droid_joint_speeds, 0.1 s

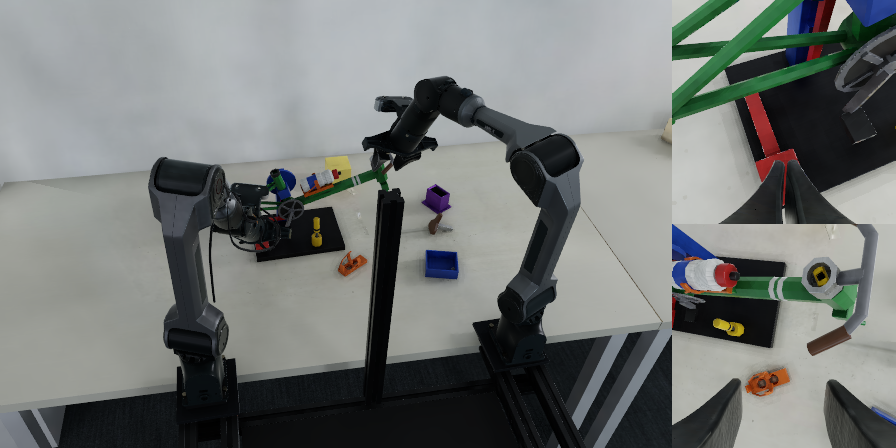R joints 26 90 -80 9 61 14, 331 -103 247, 32 29 -90, 19 -95 -23, 45. L joints -22 94 -32 0 -11 -1, 339 171 82, 63 -22 -74, -33 -94 0, 0. Camera -688 184 1000, 74 -13 -66, -16 -99 2

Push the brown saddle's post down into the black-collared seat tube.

[-0.25, 0.03, 0.19, 0.12, -0.03, -1.06, 0.50, 0.00, 0.00, 0.00, 0.00, 0.00, 0.00, 1.00]
